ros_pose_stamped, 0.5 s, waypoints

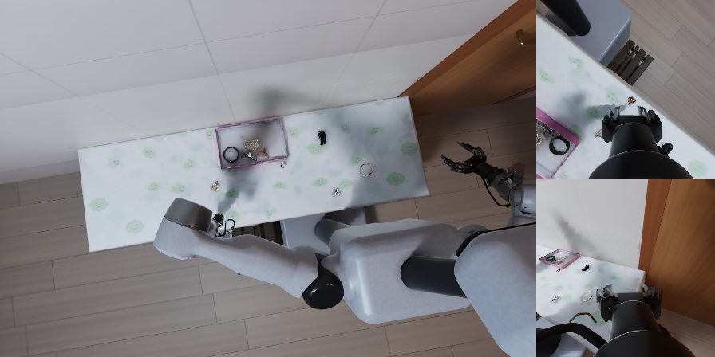R 288 -438 231, 71 33 -62, 40 -92 -3, 88. L 152 533 65, 0 1 -100, -63 78 1, 48. Camera 212 297 1284, 8 -2 -100, -17 -99 0
right_pose: {position: {x: 0.2880, y: -0.4378, z: 0.2307}, orientation: {x: -0.882, y: -0.175, z: -0.426, w: 0.103}}
right_gripper: {position: 0.0878}
left_pose: {position: {x: 0.1517, y: 0.5325, z: 0.0647}, orientation: {x: -0.334, y: 0.943, z: 0.004, w: 0.004}}
left_gripper: {position: 0.0481}

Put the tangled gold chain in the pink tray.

left_pose: {position: {x: 0.1415, y: 0.5360, z: 0.0642}, orientation: {x: -0.327, y: 0.945, z: 0.002, w: 0.003}}
left_gripper: {position: 0.0476}
